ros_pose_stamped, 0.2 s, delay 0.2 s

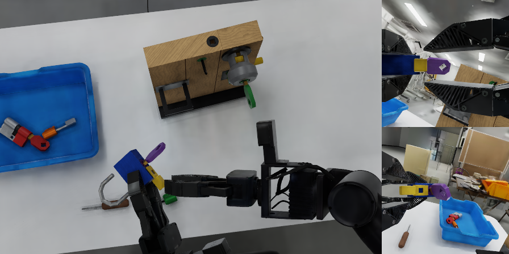R 328 61 249, 18 94 -30, 25 -33 -91, 35. L 353 129 233, 96 22 18, 25 -32 -91, 28. Camera 233 38 1178, 22 -2 -98, -11 -99 0
right_pose: {position: {x: 0.3279, y: 0.0608, z: 0.2488}, orientation: {x: -0.803, y: -0.051, z: -0.146, w: 0.575}}
right_gripper: {position: 0.0350}
left_pose: {position: {x: 0.3535, y: 0.1291, z: 0.2329}, orientation: {x: -0.566, y: 0.294, z: -0.584, w: 0.501}}
left_gripper: {position: 0.0279}

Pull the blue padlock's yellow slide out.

right_pose: {position: {x: 0.3336, y: 0.0835, z: 0.2433}, orientation: {x: -0.803, y: -0.052, z: -0.147, w: 0.576}}
right_gripper: {position: 0.0339}
left_pose: {position: {x: 0.3535, y: 0.1291, z: 0.2329}, orientation: {x: -0.567, y: 0.294, z: -0.584, w: 0.501}}
left_gripper: {position: 0.0000}
